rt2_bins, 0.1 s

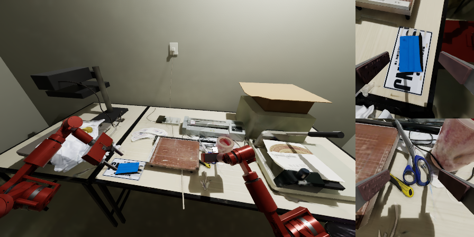R 626 -209 67, 67 -1 -75, 0 -100 1, 93. L 573 350 97, 3 -52 -85, -100 -6 0, 94. Base. Camera 107 1 679, 85 0 -53, 0 -100 0

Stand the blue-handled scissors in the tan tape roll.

0 129 127 127 128 128 125 1 128 128 128 128 128 128 0 128 128 128
